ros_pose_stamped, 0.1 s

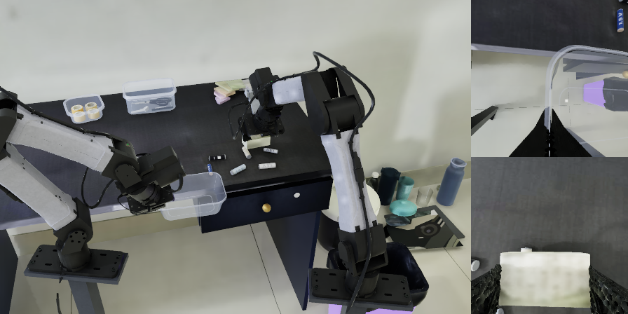R 478 -55 64, 48 23 -85, 42 -91 -1, 74. L 169 161 59, 58 -3 -81, 31 -92 25, 1. Camera -644 -117 819, 80 9 -60, 11 -99 0
right_pose: {position: {x: 0.4779, y: -0.0554, z: 0.0640}, orientation: {x: -0.938, y: -0.206, z: -0.270, w: 0.064}}
right_gripper: {position: 0.0737}
left_pose: {position: {x: 0.1692, y: 0.1608, z: 0.0587}, orientation: {x: 0.933, y: 0.188, z: 0.297, w: 0.074}}
left_gripper: {position: 0.0014}

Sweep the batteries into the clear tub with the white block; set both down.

right_pose: {position: {x: 0.4764, y: -0.0274, z: 0.0681}, orientation: {x: -0.947, y: -0.167, z: -0.272, w: 0.049}}
right_gripper: {position: 0.0548}
left_pose: {position: {x: 0.1649, y: 0.1510, z: 0.0349}, orientation: {x: 0.926, y: 0.206, z: 0.312, w: 0.053}}
left_gripper: {position: 0.0000}
